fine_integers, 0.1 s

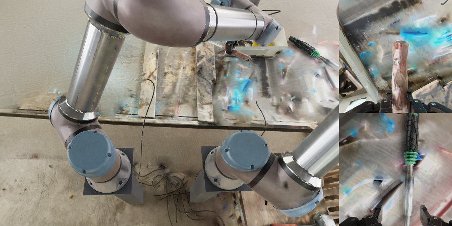R 455 -787 132, 0 1 -100, 69 -73 -1, 62. L 496 -283 112, 0 0 -100, -83 56 0, 25. Camera -178 12 840, 45 -3 -89, -3 -100 2
45494,-78746,13229,-29109,-11608,-30,6237,49649,-28289,11217,14695,-27723,-51,2457

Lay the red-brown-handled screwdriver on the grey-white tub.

44736,-80257,13717,-29316,-11078,-32,6243,55758,-37510,11317,20164,-24033,-38,0
